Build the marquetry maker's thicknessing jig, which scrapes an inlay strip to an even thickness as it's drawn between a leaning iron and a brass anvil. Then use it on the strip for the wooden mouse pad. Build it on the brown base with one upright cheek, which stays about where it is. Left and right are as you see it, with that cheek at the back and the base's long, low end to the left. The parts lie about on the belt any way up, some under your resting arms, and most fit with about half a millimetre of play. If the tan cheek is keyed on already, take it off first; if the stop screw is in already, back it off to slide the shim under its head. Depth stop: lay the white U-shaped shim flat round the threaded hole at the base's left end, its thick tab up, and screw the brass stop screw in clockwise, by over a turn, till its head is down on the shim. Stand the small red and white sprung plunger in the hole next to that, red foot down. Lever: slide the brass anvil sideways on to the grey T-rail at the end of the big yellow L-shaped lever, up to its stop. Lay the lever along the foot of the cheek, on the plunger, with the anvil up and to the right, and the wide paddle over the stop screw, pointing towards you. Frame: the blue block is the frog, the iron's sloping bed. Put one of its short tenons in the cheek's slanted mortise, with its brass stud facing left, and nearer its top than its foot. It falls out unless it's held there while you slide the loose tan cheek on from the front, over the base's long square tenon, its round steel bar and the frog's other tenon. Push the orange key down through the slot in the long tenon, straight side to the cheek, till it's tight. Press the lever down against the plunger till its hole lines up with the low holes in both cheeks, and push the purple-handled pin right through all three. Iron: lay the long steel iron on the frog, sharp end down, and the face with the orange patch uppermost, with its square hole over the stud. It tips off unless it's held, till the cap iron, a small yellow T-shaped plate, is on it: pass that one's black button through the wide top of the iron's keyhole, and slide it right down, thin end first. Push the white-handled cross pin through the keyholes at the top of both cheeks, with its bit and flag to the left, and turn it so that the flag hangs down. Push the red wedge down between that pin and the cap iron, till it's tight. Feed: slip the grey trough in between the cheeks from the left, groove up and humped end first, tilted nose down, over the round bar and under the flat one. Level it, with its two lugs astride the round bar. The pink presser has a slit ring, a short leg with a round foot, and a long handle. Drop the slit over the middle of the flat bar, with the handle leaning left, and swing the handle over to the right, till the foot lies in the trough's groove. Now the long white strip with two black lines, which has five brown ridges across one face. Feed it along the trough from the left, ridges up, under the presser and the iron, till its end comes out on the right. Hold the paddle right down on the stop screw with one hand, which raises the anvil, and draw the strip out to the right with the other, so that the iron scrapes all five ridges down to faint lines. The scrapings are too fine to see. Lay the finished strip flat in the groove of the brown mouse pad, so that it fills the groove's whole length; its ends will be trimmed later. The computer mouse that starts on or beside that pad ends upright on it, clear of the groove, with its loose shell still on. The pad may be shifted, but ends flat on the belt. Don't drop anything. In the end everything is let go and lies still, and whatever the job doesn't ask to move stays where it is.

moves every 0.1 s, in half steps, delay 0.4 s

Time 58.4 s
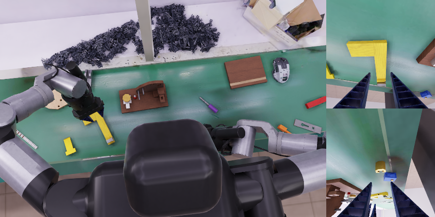C578 R528775271451587505490500401041e618677252 L431777296512597477589499545043e395667273

hold
L502520496
L502536494
L500534494
L498528498
L498526498
L498522496
L498518498
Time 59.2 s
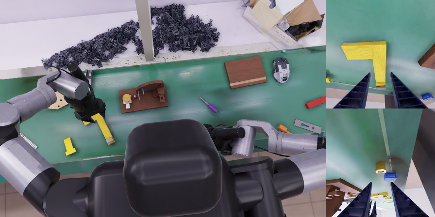C578 R528776271451587505490500401041e618677252 L432781296513597477589499545043e396669273

L498516500
L498514500
L498508500
L498510498
